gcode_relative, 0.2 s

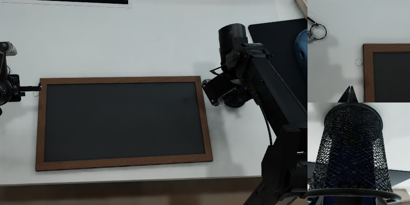R 396 -377 103, 21 -51 -83, 92 39 0, 52. L 358 212 127, 53 -10 -84, 0 -99 12, 0. Camera 9 -1 869, 38 -14 -91, -5 -99 14

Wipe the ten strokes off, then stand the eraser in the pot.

T1 G91 G1 X-0.2 Y0.2 Z-0.3 A0.0 B0.0 C0.0 S16.8
